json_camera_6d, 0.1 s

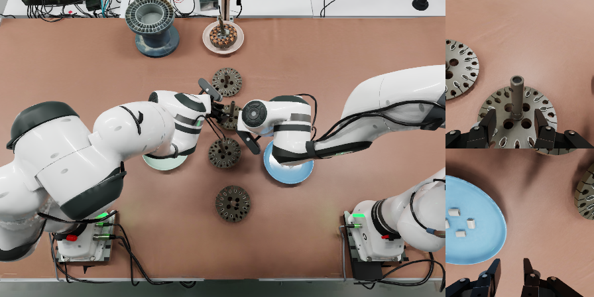R 195 -72 1005, 32 4 95, -60 -77 24, 32. L 9 -150 1072, 64 -5 77, 58 69 -44, 51. Camera 1043, 0 -34 -94
{"right": {"position": [0.195, -0.072, 1.005], "rotation": [-0.734, 0.642, 0.222, -0.598, -0.765, 0.238], "gripper": 0.032}, "left": {"position": [0.009, -0.150, 1.072], "rotation": [0.512, -0.723, -0.464, 0.579, 0.689, -0.436], "gripper": 0.051}}

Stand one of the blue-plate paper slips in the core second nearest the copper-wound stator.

{"right": {"position": [0.228, -0.043, 0.993], "rotation": [-0.683, 0.619, 0.388, -0.568, -0.784, 0.251], "gripper": 0.032}, "left": {"position": [0.008, -0.150, 1.071], "rotation": [0.519, -0.719, -0.463, 0.574, 0.694, -0.434], "gripper": 0.050}}
